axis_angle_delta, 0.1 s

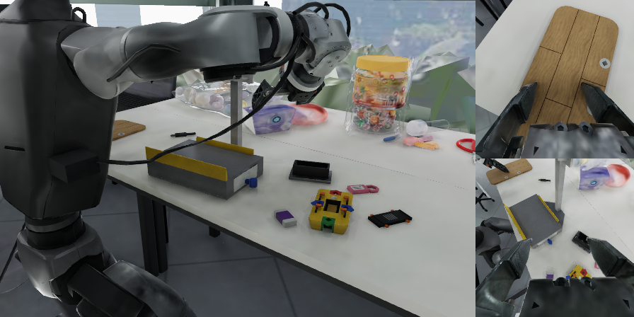R 274 -230 185, 33 67 -67, 90 -44 0, 85. L 214 354 19, 57 26 -78, 43 -90 1, 69. Camera -289 -607 359, 71 59 -38, 64 -77 0

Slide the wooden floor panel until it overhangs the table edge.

right gripper: 8.6
left position: -0.5 0.0 -0.3; rotation: -0.04 0.99 0.16 1.0; gripper: 7.0
